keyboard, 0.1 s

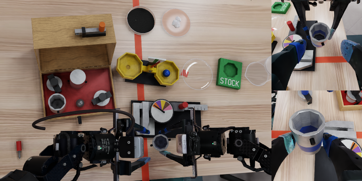R 228 790 39, -77 64 2, -3 -8 100, 40. L 181 745 29, 92 38 5, 3 6 -100, 55. Camera 873, 20 96 21, 98 -20 0

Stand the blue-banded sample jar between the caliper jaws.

R> x40 L> d4 f3 w3
